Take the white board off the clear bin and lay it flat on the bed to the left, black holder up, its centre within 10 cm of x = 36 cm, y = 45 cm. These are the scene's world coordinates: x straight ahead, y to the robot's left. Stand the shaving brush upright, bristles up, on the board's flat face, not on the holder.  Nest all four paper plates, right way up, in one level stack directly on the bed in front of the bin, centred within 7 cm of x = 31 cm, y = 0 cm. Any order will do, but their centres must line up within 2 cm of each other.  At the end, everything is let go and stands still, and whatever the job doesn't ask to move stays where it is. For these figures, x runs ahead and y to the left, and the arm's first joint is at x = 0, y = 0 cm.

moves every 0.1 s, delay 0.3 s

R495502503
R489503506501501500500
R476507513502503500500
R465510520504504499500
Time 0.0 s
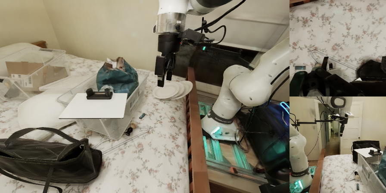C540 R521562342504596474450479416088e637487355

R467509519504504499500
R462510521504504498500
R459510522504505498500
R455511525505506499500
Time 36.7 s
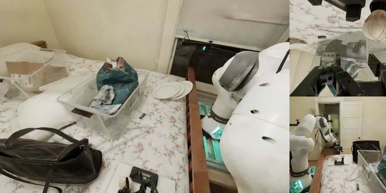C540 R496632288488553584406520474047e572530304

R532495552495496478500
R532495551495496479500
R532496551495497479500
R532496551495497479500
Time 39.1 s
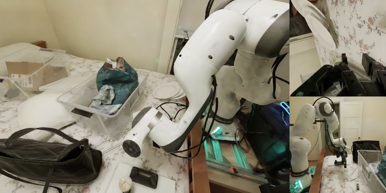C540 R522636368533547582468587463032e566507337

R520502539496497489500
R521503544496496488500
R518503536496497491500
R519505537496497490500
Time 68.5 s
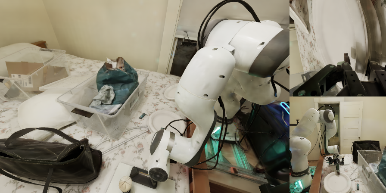C540 R535662357521550584482586453024e560518329

R490483473
R495470478500501497500
R500460485499501495500
R510456504498501491500
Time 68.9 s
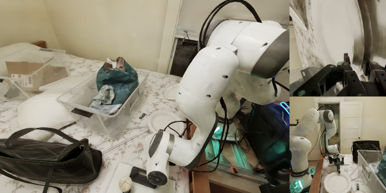C540 R531661353518551584480585452024e561517328

R519455520497502488500
R528466534496502485508
R534476543495503484508
R536485546495503484506
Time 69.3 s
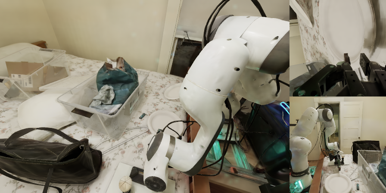C540 R529652350519550585483587453024e563514329

R530490535495503487500
R528493533494502488500
R527495533493501488500
R529496537493501487500
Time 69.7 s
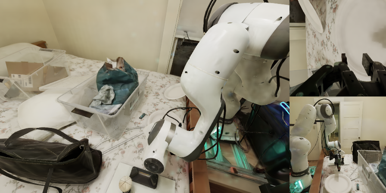C540 R535646362528547584494588453033e566508335

R524496531493501489500
R523496533493500490500
R523496536493500490500
R525495540493500489500
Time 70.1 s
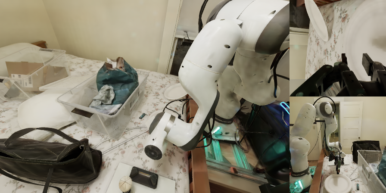C540 R543645372535544583503588452033e566506339

R522496533493500491500
R522496533493500492500
R523496534493500492500
R525496538493500491500
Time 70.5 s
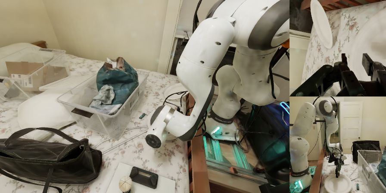C540 R549644383541542581512586450033e566505343

R522497531493500493500
R523497533493501493500
R523496534493500493500
R525496538493500492500
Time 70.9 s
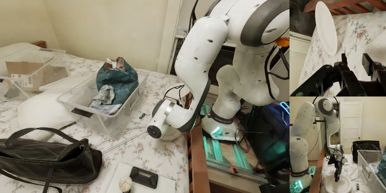C540 R554643394545539580519584449033e565504347

R522497531494501494500
R523498531494501494500
R523500533493501493500
R525501537493500493500
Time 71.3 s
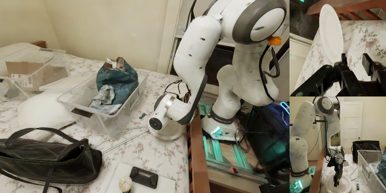C540 R560643405548537580525581447033e565504352

R520502528494501495500
R521508528494501495500
R519513527494501496500
R519516528495500496500
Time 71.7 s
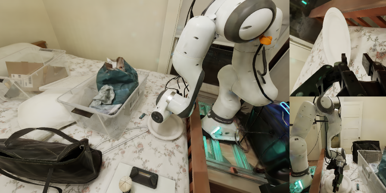C540 R566642416551534579530579446033e564504356

R517515522495501496500
R514517518495501497500
R511518514496500498500
R508518513496500499500
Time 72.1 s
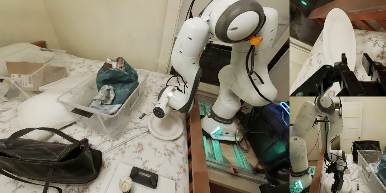C540 R571644424553534578533577445033e562505360

R506517511497501500500
R505515510497501500500
R504513509
R504513508
